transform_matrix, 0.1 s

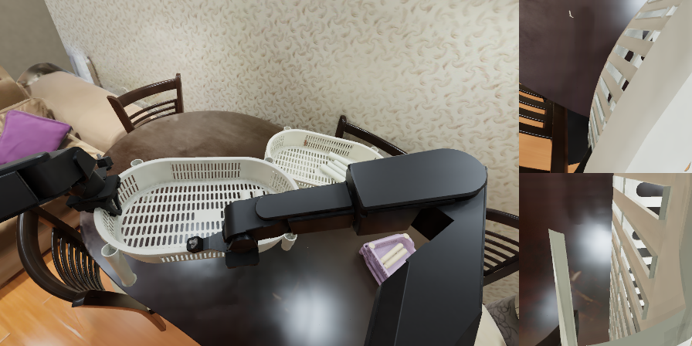R 346 -118 242, 13 -8 -99, 99 1 13, 36. L 487 181 232, -4 -29 -96, 2 -96 29, 11. Camera 103 -52 776, 67 -20 -71, -15 -98 14
right matrix: 0.004 0.992 0.127 0.346 0.997 0.007 -0.083 -0.118 -0.083 0.126 -0.988 0.242; gripper: 0.036
left matrix: 0.999 0.016 -0.041 0.487 0.003 -0.958 -0.288 0.181 -0.044 0.287 -0.957 0.232; gripper: 0.011

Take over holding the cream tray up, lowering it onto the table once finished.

right matrix: 0.003 0.992 0.125 0.346 0.996 0.008 -0.084 -0.120 -0.084 0.125 -0.989 0.242; gripper: 0.038
left matrix: 0.999 0.000 -0.045 0.488 -0.014 -0.956 -0.293 0.179 -0.043 0.294 -0.955 0.233; gripper: 0.000
